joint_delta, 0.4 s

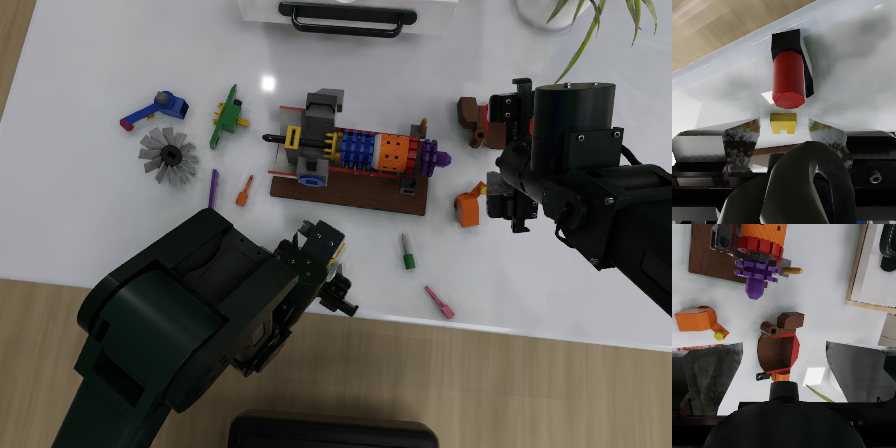R joints 11 109 65 -10 2 89, 460 -168 211, 55 11 -83, 82 14 56, 69. L joints -33 145 44 53 -4 -3, 333 41 13, 55 -31 -78, 48 88 0, 50. Camera 207 12 773, 24 2 -97, 7 -100 0

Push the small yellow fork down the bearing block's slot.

R500500500500500500501 L500500500499501500450
